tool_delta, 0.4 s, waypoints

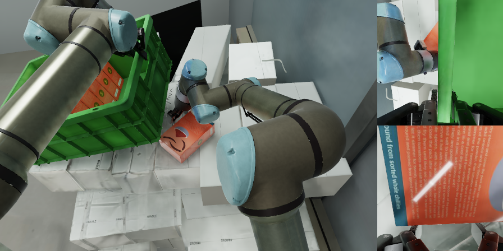R -123 837 671, -30 94 15, -67 -10 -73, 74. L -194 494 644, 34 91 22, -94 33 7, 20. Camera 874, -8 80 60, 100 10 0

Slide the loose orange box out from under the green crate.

R518494488500500500499 L501500500500499500480
